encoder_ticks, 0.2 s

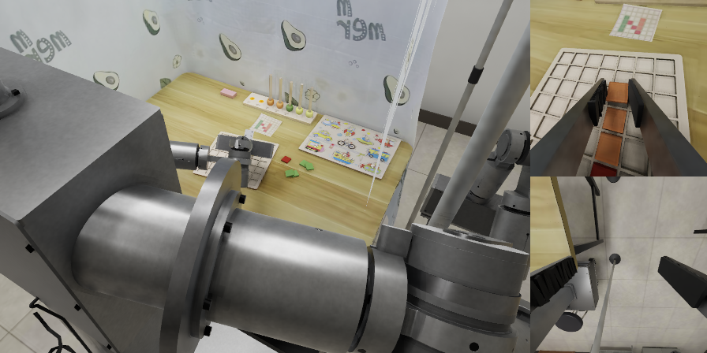R joints 132 -47 -86 -102 38 143 16, 422 -525 160, 4 2 -100, 0 -100 -2, 96. L joints 45 113 -42 -30 29 86 -86, 587 106 32, 63 34 -70, 37 -92 -11, 25. Camera -205 -416 890, 60 35 -72, 50 -87 -1
3546,1515,1071,891,2482,3675,2233,96,2560,3335,1569,1707,2377,3021,1073,25

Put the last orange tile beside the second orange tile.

3546,1515,1071,891,2482,3675,2233,96,2558,3327,1549,1679,2354,3028,1119,14
